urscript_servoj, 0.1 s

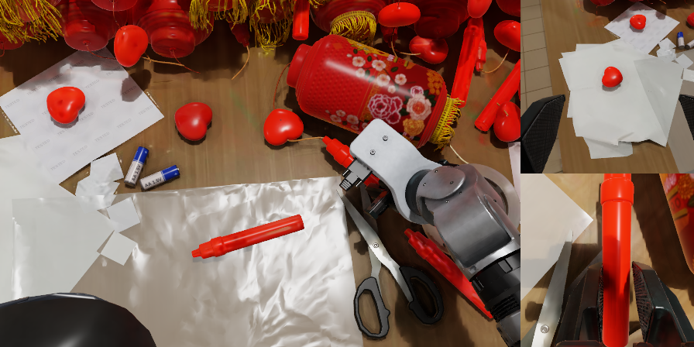R joints 3 -79 -3 -17 47 47 28, 243 -270 28, 44 22 -87, 59 -80 10, 19. L joints 41 63 101 -36 -65 80 -57, 165 276 218, 74 -31 -59, -38 -93 1, 82. Camera 42 -97 751, 31 -5 -95, -18 -98 -1
servoj([0.0537, -1.3875, -0.0437, -0.3037, 0.8280, 0.8214, 0.4938]) # right
rq_move(195) # right
servoj([0.7205, 1.1059, 1.7705, -0.6254, -1.1431, 1.3900, -0.9941]) # left
rq_move(0) # left

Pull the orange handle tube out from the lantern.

servoj([0.0602, -1.3055, -0.1750, -0.3847, 1.0781, 1.0627, 0.3303]) # right
rq_move(255) # right
servoj([0.8036, 1.0916, 1.7868, -0.6110, -1.2120, 1.3217, -0.9412]) # left
